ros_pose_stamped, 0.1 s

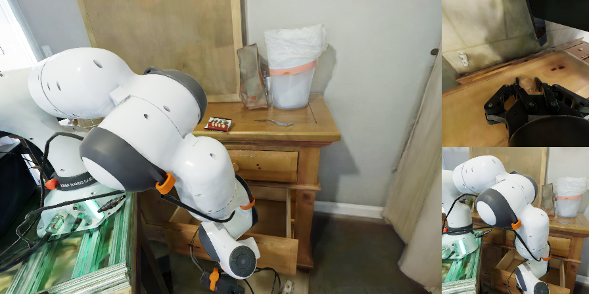R 324 -58 -401, -1 65 -76, -73 51 45, 47. Camera 224 -584 354, 24 85 -47, 94 -32 -11
pose: {position: {x: 0.3242, y: -0.0580, z: -0.4007}, orientation: {x: -0.377, y: 0.860, z: 0.318, w: 0.133}}
gripper: {position: 0.0466}

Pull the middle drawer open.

pose: {position: {x: 0.3183, y: -0.0697, z: -0.3988}, orientation: {x: -0.383, y: 0.856, z: 0.322, w: 0.129}}
gripper: {position: 0.0066}
